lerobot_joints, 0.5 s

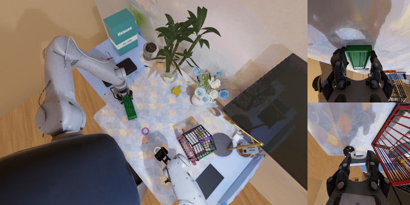R joints 16 -67 -34 -110 -23 -18 63, 343 -88 117, 15 -6 -99, 92 37 12, 44. L joints -17 -9 63 -96 -97 33 -8, 226 444 14, -2 -23 -97, 100 -9 0, 68. Camera 230 -11 1020, 15 33 -93, 91 -41 0
{"right_j1.pos": 16.4, "right_j2.pos": -66.5, "right_j3.pos": -33.8, "right_j4.pos": -109.9, "right_j5.pos": -23.3, "right_j6.pos": -17.6, "right_j7.pos": 62.7, "right_grip.pos": 37, "left_j1.pos": -17.3, "left_j2.pos": -9.0, "left_j3.pos": 63.4, "left_j4.pos": -95.5, "left_j5.pos": -97.3, "left_j6.pos": 32.8, "left_j7.pos": -7.9, "left_grip.pos": 56}

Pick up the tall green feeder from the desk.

{"right_j1.pos": 8.7, "right_j2.pos": -83.8, "right_j3.pos": -34.2, "right_j4.pos": -94.3, "right_j5.pos": -27.3, "right_j6.pos": -25.7, "right_j7.pos": 64.0, "right_grip.pos": 26, "left_j1.pos": -17.3, "left_j2.pos": -9.0, "left_j3.pos": 63.4, "left_j4.pos": -95.5, "left_j5.pos": -97.3, "left_j6.pos": 32.8, "left_j7.pos": -7.9, "left_grip.pos": 43}
